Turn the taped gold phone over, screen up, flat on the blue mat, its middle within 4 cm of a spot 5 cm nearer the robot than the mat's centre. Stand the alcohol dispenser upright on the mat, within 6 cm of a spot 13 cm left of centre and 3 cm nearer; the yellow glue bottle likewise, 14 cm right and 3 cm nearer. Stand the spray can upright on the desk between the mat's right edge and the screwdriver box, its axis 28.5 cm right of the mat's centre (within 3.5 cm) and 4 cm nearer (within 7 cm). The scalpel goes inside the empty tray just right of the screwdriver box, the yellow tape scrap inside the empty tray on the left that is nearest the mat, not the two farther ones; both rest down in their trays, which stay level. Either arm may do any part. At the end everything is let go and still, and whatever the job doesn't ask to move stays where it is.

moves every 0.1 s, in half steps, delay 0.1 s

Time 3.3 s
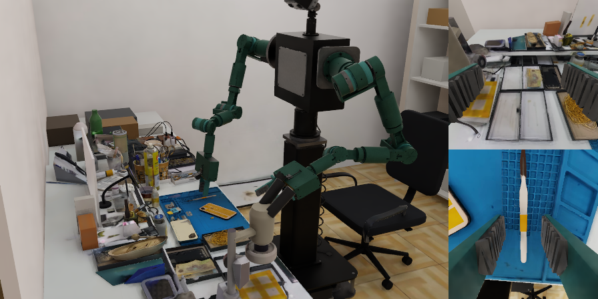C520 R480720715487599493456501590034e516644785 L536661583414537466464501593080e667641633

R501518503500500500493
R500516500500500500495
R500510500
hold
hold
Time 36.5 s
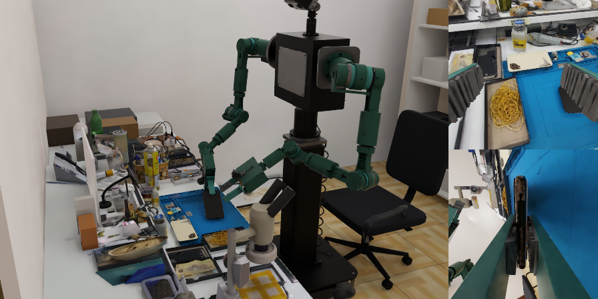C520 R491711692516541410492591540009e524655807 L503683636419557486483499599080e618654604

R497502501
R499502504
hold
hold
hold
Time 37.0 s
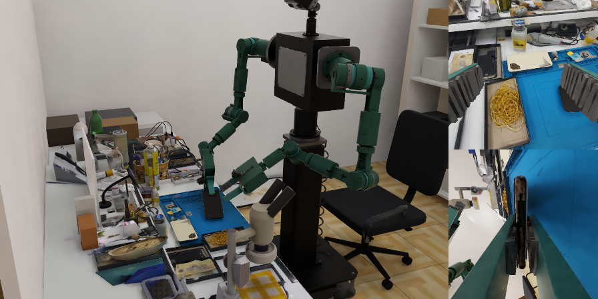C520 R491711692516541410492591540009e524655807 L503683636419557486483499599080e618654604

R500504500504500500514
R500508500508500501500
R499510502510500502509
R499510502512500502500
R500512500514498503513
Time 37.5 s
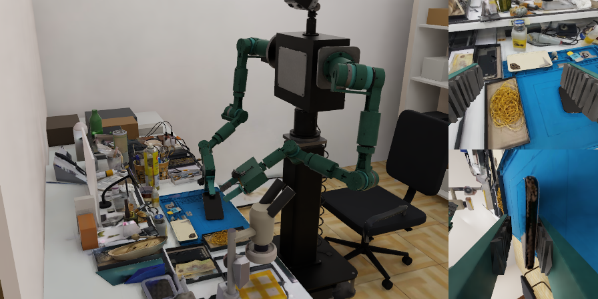C520 R491713692516547413493588546023e523654807 L503683636419557486483499599080e618654604

R500512500516498504513
R499512497516500504518
R500514496518500504513
R501512498518500504516
R500512500516500504511
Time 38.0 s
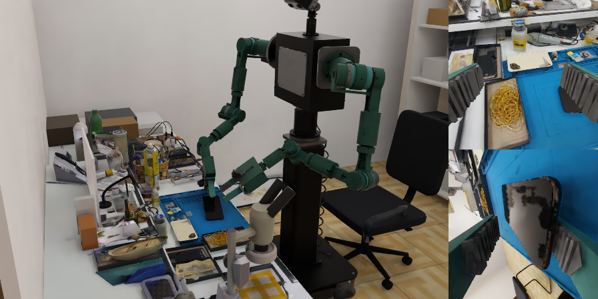C520 R491717692515560422490580559052e520654807 L503683636419557486483499599080e618654604

R498508510507500503500
R495500519
R495500526
R497502526
R497492525
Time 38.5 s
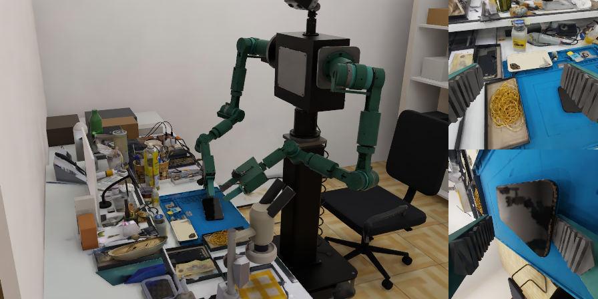C520 R490717695513564424488577563060e519654809 L503683636419557486483499599080e618654604

R495482524
R497454520
R497426514
R498442510
R500464506
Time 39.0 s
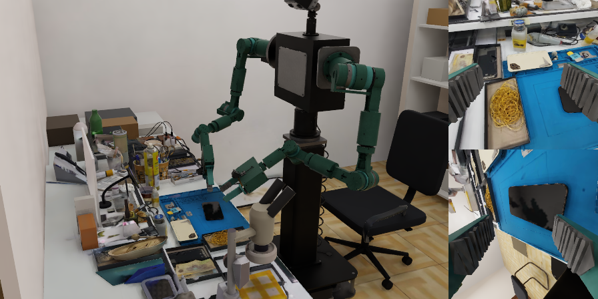C520 R489705700513563424489578562060e519655815 L503683636419557486483499599080e618654604

R499486504e504500495
Re507500494
hold
hold
hold
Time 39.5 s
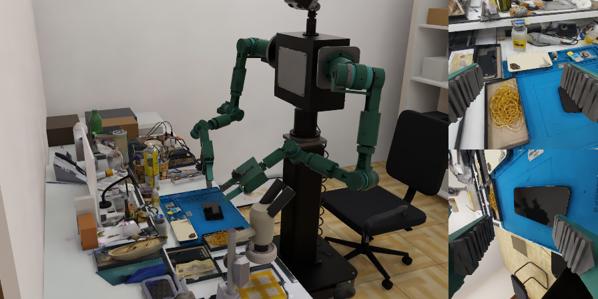C520 R488701701513563424489577562060e519655815 L503683636419557486483499599080e617654604

L486502497
L474506497
L446510490501498498500
L421514488
L397514485
L384516484501498498500
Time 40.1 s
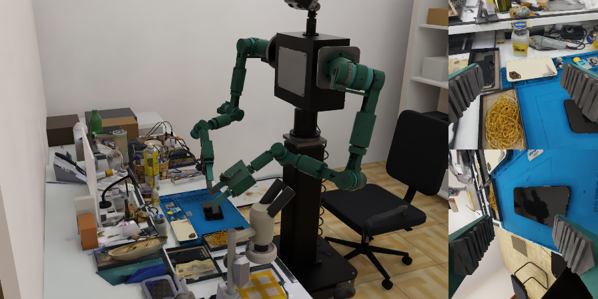C520 R488701701513564424489577563060e519655815 L489687634420558486482499598080e606654605

L382516484501496498484e407488527
L386514485501498498484e412482531
L405512486501498498489
L423510490500498500495
L448504496
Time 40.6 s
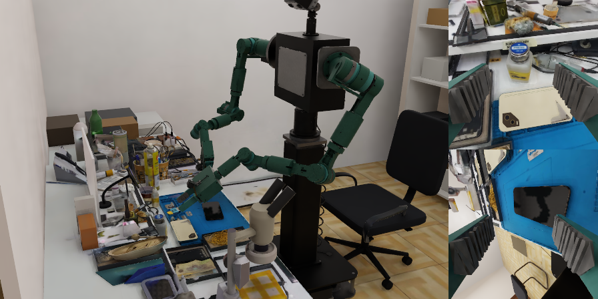C520 R488702701513564424489577563060e519655815 L461691629422560484480500598063e584650610

L469500497
L485500499
hold
hold
hold
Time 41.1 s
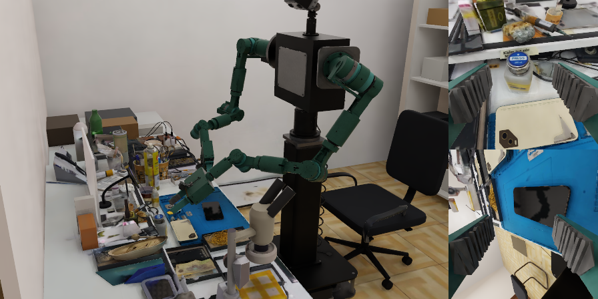C520 R488702701513564424489577563060e519655815 L455692628422560483479500598062e578648612

L491506495
L481512489
L467520486
L457526484
L460524487500500500493
L464524493500500500493
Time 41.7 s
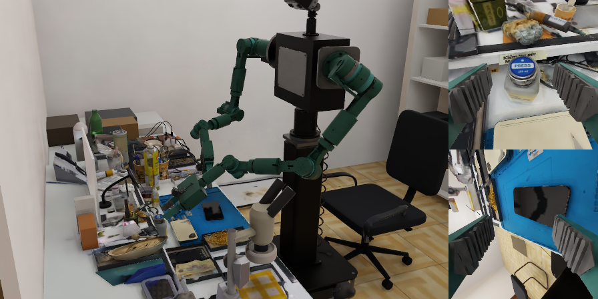C520 R488702701513564424489577563060e519655815 L448698625422560483479499598060e573645613

L472518496500500500495
L478512496
L488506498500500500475
L497500501500500500475
L500500500500500500484
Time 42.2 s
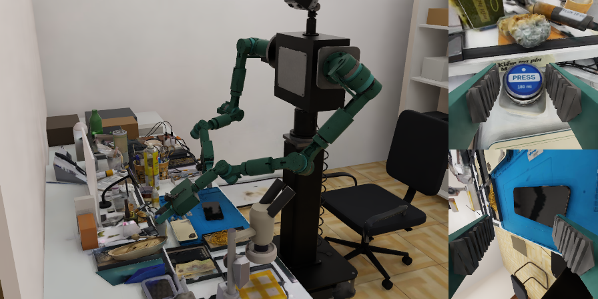C520 R488702701513564424489577563060e519655815 L442701624422560483479499598042e567643616

L500500500500500500492
L500500500500500500492
L500500500500500500492
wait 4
L509490504
L519480507
L518460509
L518442504
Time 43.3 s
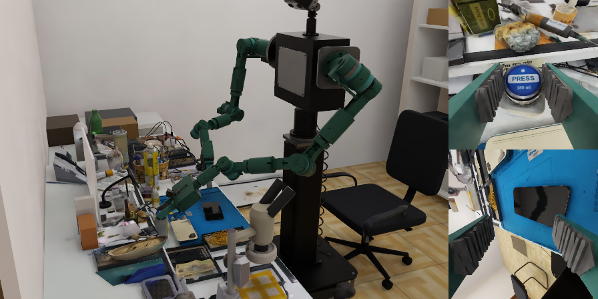C520 R488702701513564424489577563060e519655815 L444697626422560484480499598038e570644614

L539456515500508500490
L560476529500514500490
L581498535501518498490
L591506543500520500490
L593510541500516500490e582528486
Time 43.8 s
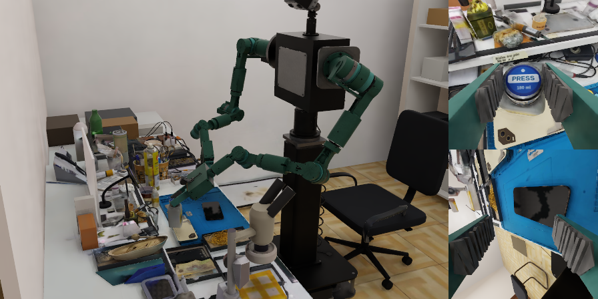C520 R488702701513564424489577563060e519655815 L458688633420560493490499600038e582648607

L593510541500514500490
L593514541501510498490
L592516541
L592514541
L593514541
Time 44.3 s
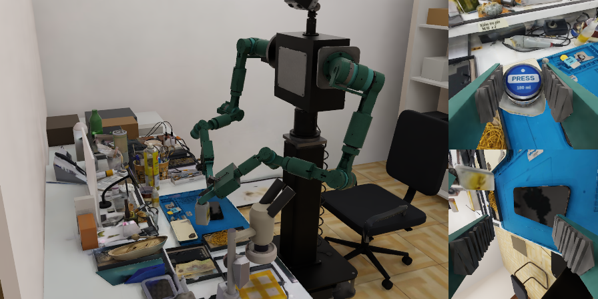C520 R488702701513564424489577563060e519655815 L483691643420560500499499600038e602654606

L575516534e574510530
L558518528e562506529
L530520516
L507522503
L500520500
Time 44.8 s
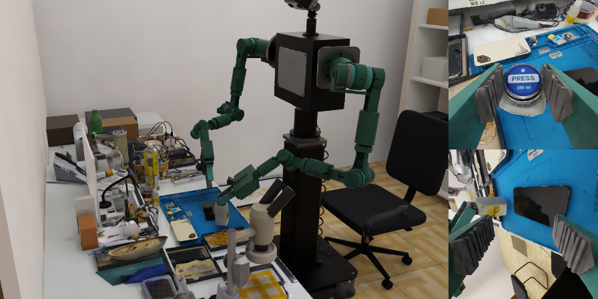C520 R488702701513564424489577563060e519655815 L499697651421561500500499600038e617656612

L500518500
L500508500
hold
hold
hold
L500500500500500500523
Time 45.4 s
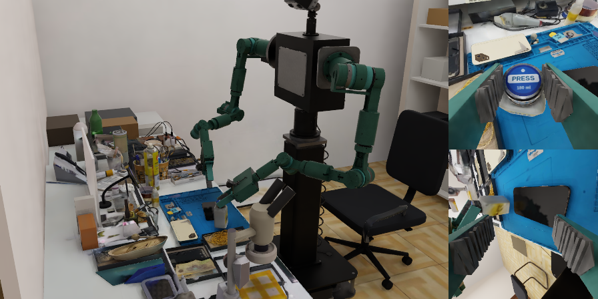C520 R488702701513564424489577563060e519655815 L498699651420560500500499600038e617656612

L500500500500502500523
L500500500500500500515
hold
hold
hold
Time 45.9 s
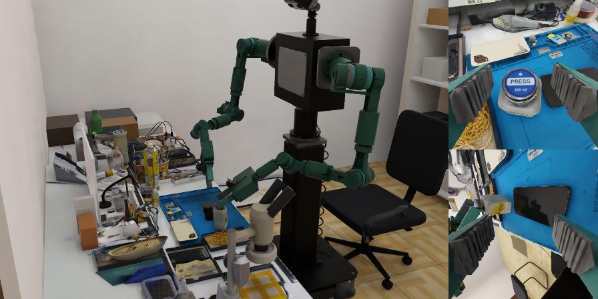C520 R488702701513564424489577563060e519655815 L498699651420560501500499600060e618656612

hold
L508490501
L519480501
L538462495
L555446491500500496500
L565440475499500487500
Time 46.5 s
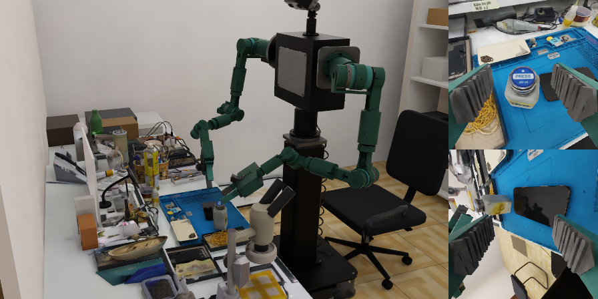C520 R488702701513564424489577563060e519655815 L504692650420560500500499600060e621656610

L570434460501500481500
L554450465502500484500
L534470477500500487500
L517486489e504502508
L503498499e507502509
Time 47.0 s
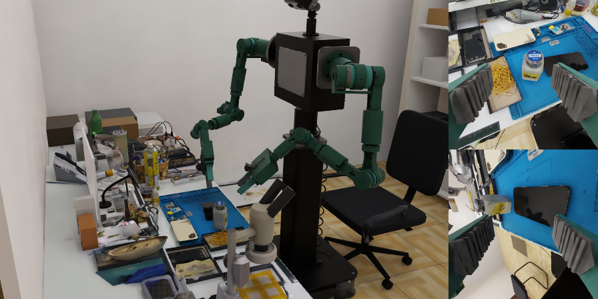C520 R488702701513564424489577563060e519655816 L518680643429570501500499600060e625654606

L500500500
hold
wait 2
R493498502504500508500
R484496503510502514500
R464492506519506530500
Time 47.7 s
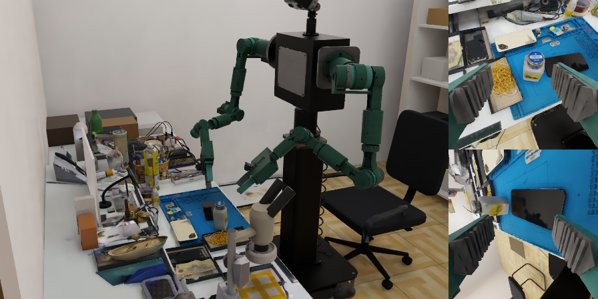C520 R487702702510566426486575565060e519655815 L518679643429570501500499600060e625655607

R447488510524508545500
R432482511530510556492
R423482512536512565492
R421478511535512566492
R424478510536512565495
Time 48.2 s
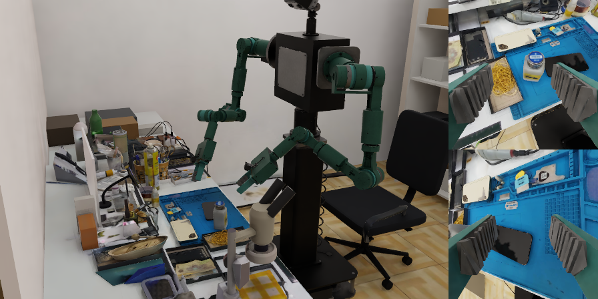C520 R470699705467579447464541584052e522654807 L518679643429570501500499600060e625655607

R421480505533510559494
R421482500528510555495
R412496484517506534500
R403510468509502516500
R423508473504502508500
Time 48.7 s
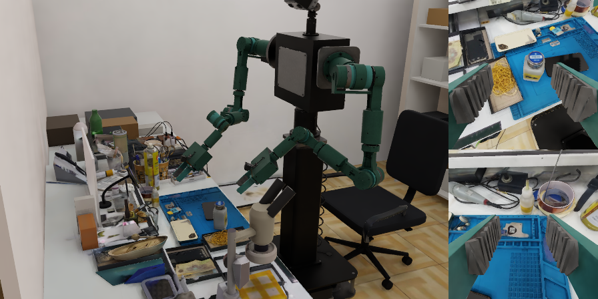C520 R448697704431566470462502592046e524650793 L518679643429570501500499600060e625655607

R450506479
R476502489e471488493
R493498497e482496504
hold
hold
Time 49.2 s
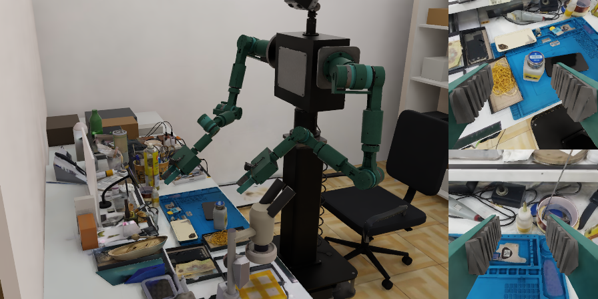C520 R438698700429564471462500593046e516645788 L518679643429570501500499600060e625655607

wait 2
R491508496
R482516496
R472522494
R465528491
R466526487
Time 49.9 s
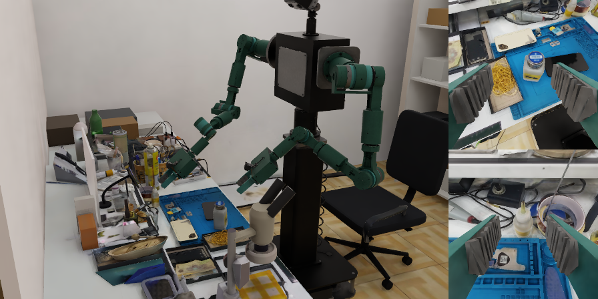C520 R434702699429564471462500593046e513643786 L518679643429570501500499600060e625655607

R469524486
R477516487e472478483
R484510492e476482489
R491504496500498500468
R498500499500498500468
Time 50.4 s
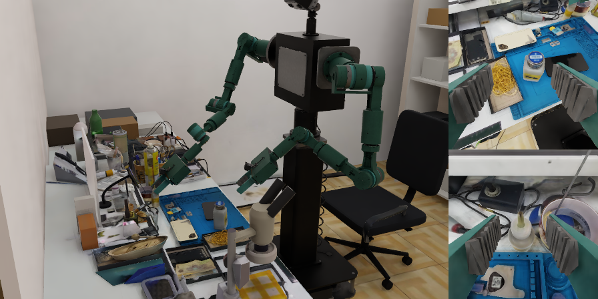C520 R427708697429564471462500593041e507638781 L518679643429570501500499600060e625655607

R500500500500500500477
R500500500500500500489
R500500500500500500493
R500500500500500500493
R500500500500500500493
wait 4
R500488500
R502476501
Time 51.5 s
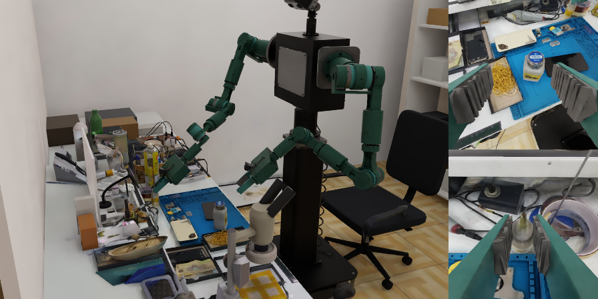C520 R427707697429564471462500593021e507638781 L518679643429570501500499600060e625655607

R507462503
R511446504
R548470516
R578494525
R588506529
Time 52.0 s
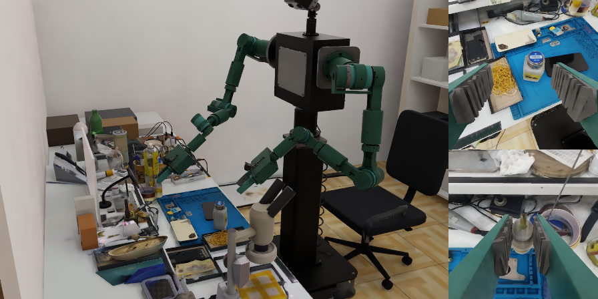C520 R434697699429564470462501593021e511643787 L518679643429570501500499600060e625655607

R588506529
R589508531
R589510531e543524540
R589512529e540520536
R588512527
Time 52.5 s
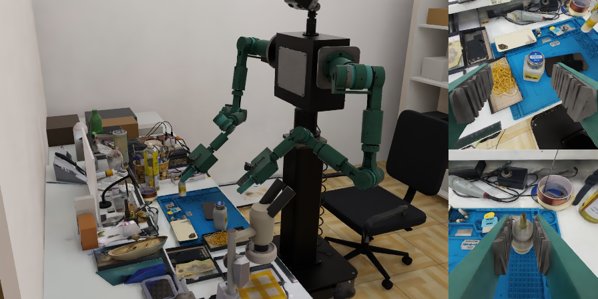C520 R458699706429564470462501593021e524651797 L518679643429570501500499600060e625655607

R580514526
R571516522
R539520515
R509520504
R500518500
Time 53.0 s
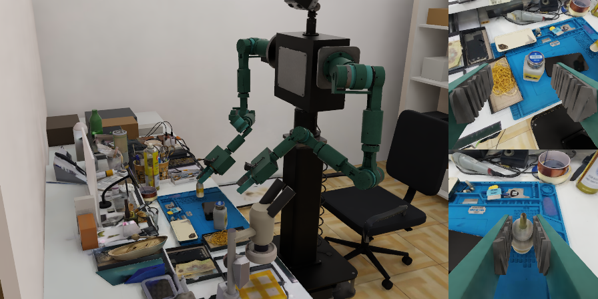C520 R475703712430565471462501592021e534654804 L518679643429570501500499600060e625655607

R500516500e485500501
R500508500e485498501
hold
hold
hold
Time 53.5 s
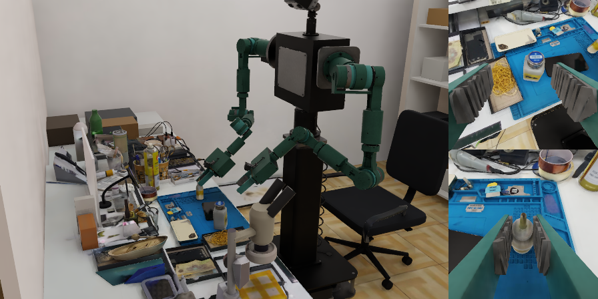C520 R475706712430564470462501593021e533654804 L518679643429570501500499600060e625655607

R500500500500500500525
R500500500500500500525
R500500500500500500517
R500500500500500500505
hold
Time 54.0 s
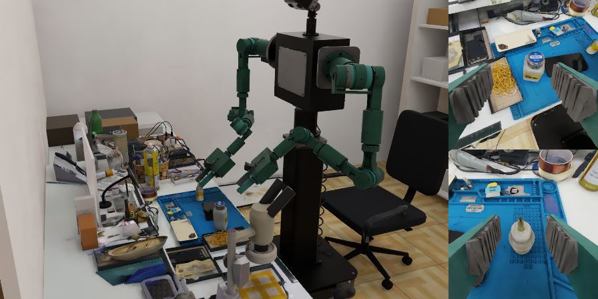C520 R475706712430564470462501593045e533654804 L518679643429570501500499600060e625655607

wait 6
R502482501
R504464501
R500436506503496499500
R498414510503494497500
R457420522513476488510
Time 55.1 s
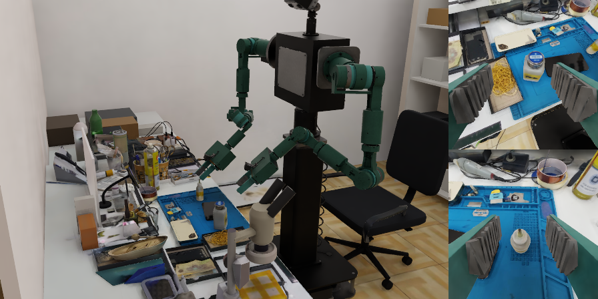C520 R475695713431565470460499592045e529653805 L518679643429570501500499600060e625655607

R416432537524458481510
R396432544525454479513
R398434543527452478509
R398430543527454480519
R399430541525454479516
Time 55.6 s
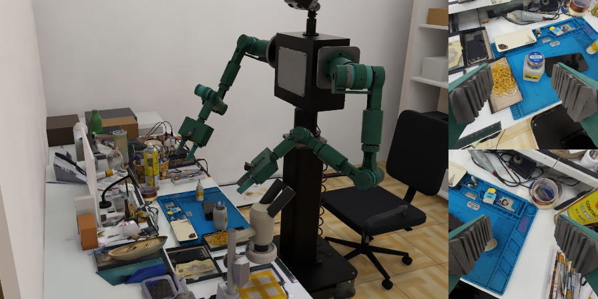C520 R454677723458584465425491566069e495643811 L518679643429570501500499600060e625655607

R396438544525456479508
R393444545525456479500
R395464546525456479500
R394484548524460481500
R423490533516472487500
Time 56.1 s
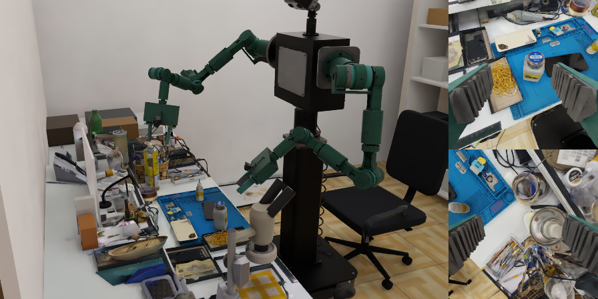C520 R426666736490597477403496525080e467617810 L518679643429570501500499600060e625655607

R452490519509484493500
R481494506505492498500
R496498500
hold
hold
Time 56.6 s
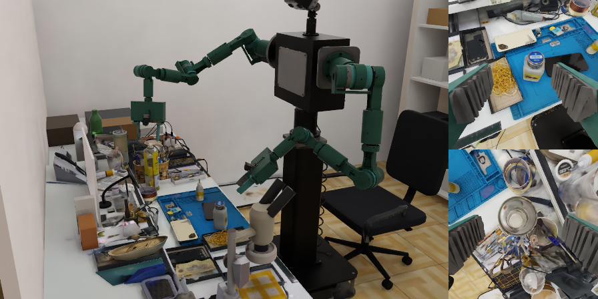C520 R417664740497599483401499514080e462605805 L518679643429570501500499600060e625655607

hold
R503510499
R506520496
R509534493
R510548491
R507550494
R503546497
